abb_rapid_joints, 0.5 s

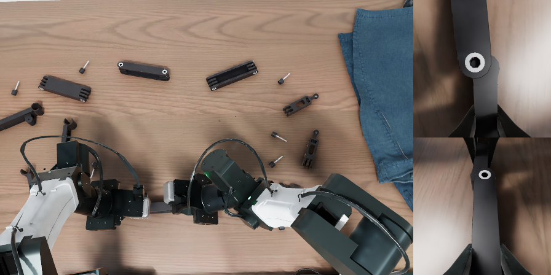R joints 49 106 37 24 -35 -29, 186 102 29, -4 81 -59, 100 4 -1, 19. L joints 7 83 32 -43 19 101, 178 219 20, -1 -34 -94, -100 3 0, 13. Camera 30 19 907, 34 1 -94, -2 -100 -2
T_ROB_R: MoveAbsJ [49.0,106.0,36.9,23.8,-35.0,-29.4], vmax, fine, tool0;
T_ROB_R: g_MoveTo 19.3;
T_ROB_L: MoveAbsJ [7.0,82.7,31.6,-42.5,19.1,101.1], vmax, fine, tool0;
T_ROB_L: g_MoveTo 13.4;

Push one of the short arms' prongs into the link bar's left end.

T_ROB_R: MoveAbsJ [49.0,106.0,36.1,25.3,-34.3,-29.1], vmax, fine, tool0;
T_ROB_R: g_MoveTo 6.2;
T_ROB_L: MoveAbsJ [7.2,83.1,32.2,-42.3,19.8,101.0], vmax, fine, tool0;
T_ROB_L: g_MoveTo 0.0;
